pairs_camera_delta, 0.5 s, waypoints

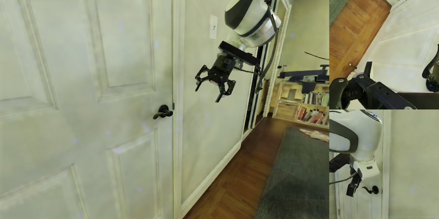R 164 -50 535, -49 87 0, -87 -49 6, 87. Camera 343, -3 -95 -31

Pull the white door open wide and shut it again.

position x=-101 y=+0 z=+28 rotation rx=-10.4 ry=+18.2 rz=+17.6
